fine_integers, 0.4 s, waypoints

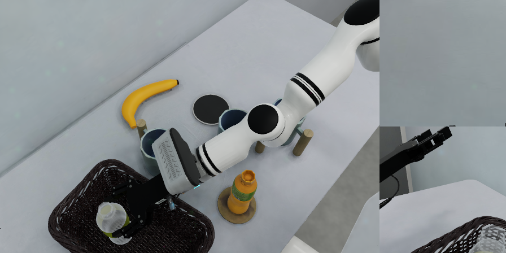R 397 175 121, 43 75 -50, 87 -50 1, 61. L 438 381 243, 92 7 38, 1 -99 15, 62. Camera 174 225 709, 35 -41 -84, -77 -64 0
39658,17524,12117,-20407,-11877,-11800,6135,43837,38063,24263,16997,2078,25472,6200

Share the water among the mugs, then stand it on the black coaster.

39744,18205,11458,-20397,-11829,-11743,6200,43837,38063,24263,16997,2078,25472,6200
